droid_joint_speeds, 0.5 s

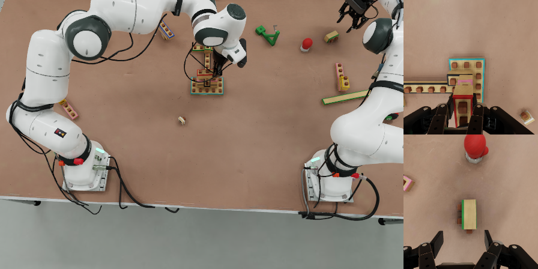R joints -17 58 3 -58 8 105 -138, 713 -669 76, -14 22 -97, 85 52 -1, 71. L joints -26 45 -43 -86 36 108 12, 378 -25 129, 0 16 -99, -100 -2 0, 32. Camera -307 -3 1138, 36 2 -93, 5 -100 -1

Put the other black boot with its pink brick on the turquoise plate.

[0.00, 0.00, 0.01, 0.00, 0.00, 0.00, 0.00, 0.20, -0.16, 0.13, 0.07, 0.27, 0.01, -0.28, 0.01, 1.00]
